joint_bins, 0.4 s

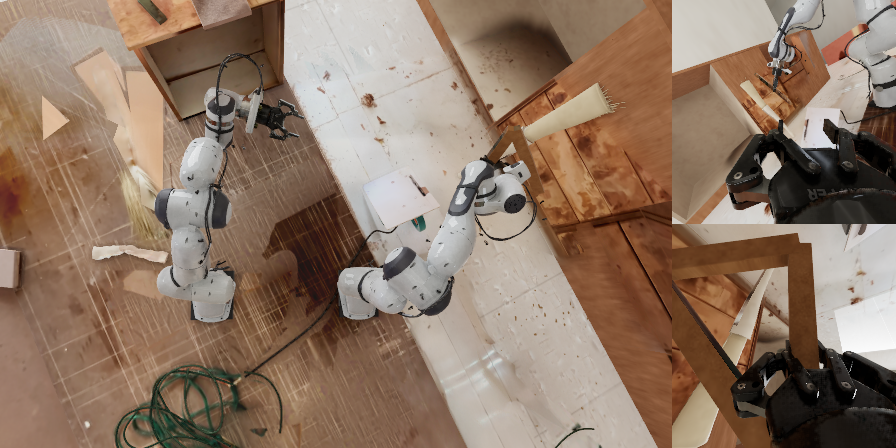R joints -3 -10 -43 -126 33 153 -66, 458 -760 399, 65 -18 -74, 19 98 -7, 42. L joints -10 29 3 -96 -85 81 -26, 569 -43 382, -31 -95 0, -82 26 -51, 67. Camera -7 0 1842, 15 -12 -98, -1 -99 12

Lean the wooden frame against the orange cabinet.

125 161 117 146 155 132 131 5 128 128 128 128 128 128 128 193
